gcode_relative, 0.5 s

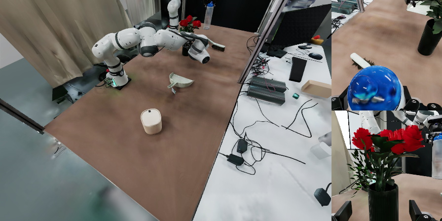R 430 111 220, -66 75 1, 75 66 0, 88. L 387 647 337, 32 -63 -70, -90 -43 -3, 76. Camera 887 -1142 830, -33 51 -79, 86 51 -3

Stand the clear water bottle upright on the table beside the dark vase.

T1 G91 G1 X0.0 Y0.0 Z0.0 A0.0 B0.0 C0.0 S88.3
T2 G91 G1 X-9.0 Y-60.6 Z-2.1 A0.0 B0.1 C-7.9 S35.0
